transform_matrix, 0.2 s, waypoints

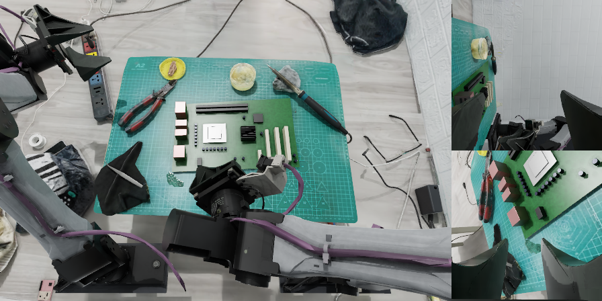R 168 33 98, 86 10 -50, -35 -60 -72, 36. L 443 282 159, 53 -85 0, 2 1 100, 86. Camera 15 -1 622, 37 0 -93, 0 -100 0
right matrix: 0.375 -0.349 0.859 0.168 -0.791 -0.603 0.100 0.033 0.483 -0.717 -0.502 0.098; gripper: 0.036
left matrix: 0.847 0.018 0.532 0.443 0.532 0.012 -0.847 0.282 -0.022 1.000 0.001 0.159; gripper: 0.086

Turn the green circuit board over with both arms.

done
